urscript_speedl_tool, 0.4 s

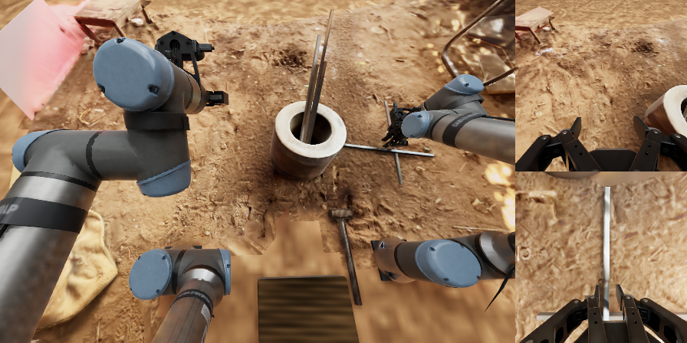R 589 676 445, -10 100 1, 14 1 99, 31. L -147 377 380, -2 76 65, 100 1 3, 87. Camera 749, 1 91 40, 100 -1 0

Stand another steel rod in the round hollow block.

speedl(in_tool([-0.009, 0.003, 0.081, -0.01, -0.29, 0.05]), a=5) # right
rq_move(162) # right
speedl(in_tool([0.000, 0.000, 0.000, 0.00, 0.00, 0.00]), a=5) # left
rq_move(2) # left
